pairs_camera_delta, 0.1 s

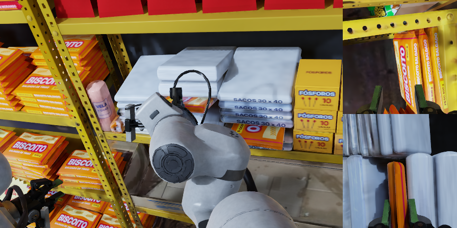R 16 -18 962, 4 -29 96, -4 -96 -28, 23. L -367 243 1269, 59 -30 75, 0 93 37, 42. Camera 1042, -20 -76 -62

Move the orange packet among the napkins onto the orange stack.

R: position x=-3 y=+5 z=-6 rotation rx=+1.7 ry=-0.3 rz=-0.2 grip=-23 | L: position x=+15 y=-16 z=-26 rotation rx=+1.2 ry=+4.9 rz=+1.9 grip=-1
